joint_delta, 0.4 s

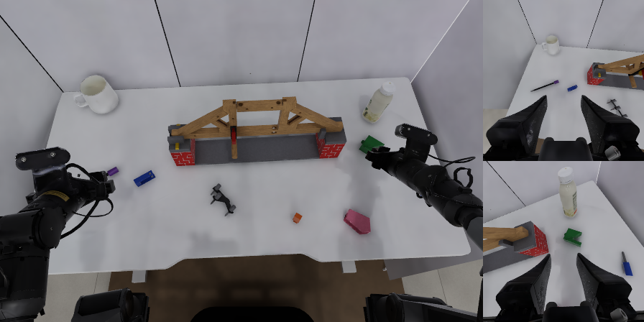R joints -3 84 -37 47 7 -36, 357 -320 137, 68 3 -73, -18 -96 -21, 43. L joints 9 45 -45 1 49 -1, 231 347 269, 66 13 -73, 19 -98 -1, 59. Camera -5 23 834, 44 2 -90, 1 -100 -2

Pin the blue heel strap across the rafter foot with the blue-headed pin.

R383530471332592542501 L500500500500500500501
